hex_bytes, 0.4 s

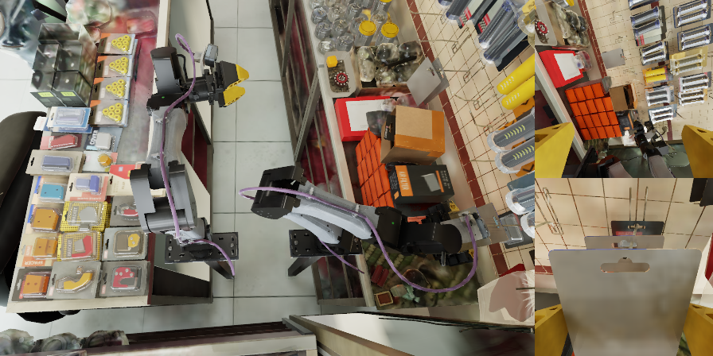R 484 771 160, 92 33 21, 22 1 -97, 88. L -44 682 503, 97 7 24, 12 -96 -24, 93. Camera 994, 2 94 35, 100 -3 0

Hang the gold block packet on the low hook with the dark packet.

7FB8138007E97E77FD2B6800800800800800800000
